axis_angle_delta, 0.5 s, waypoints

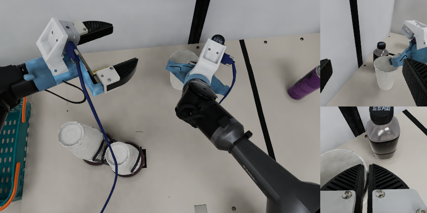R 462 -178 156, 67 -24 -70, -48 -86 -16, 6. L 455 18 305, 44 -87 -24, -89 -45 1, 95. Camera 166 -40 720, 32 -3 -95, -11 -99 -1

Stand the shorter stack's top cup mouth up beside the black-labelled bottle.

right position: 1.3 -1.2 -3.6; rotation: -0.86 0.49 -0.10 0.5; gripper: 0.0
left position: 0.0 0.0 0.0; rotation: -0.02 0.17 0.99 0.2; gripper: 9.5
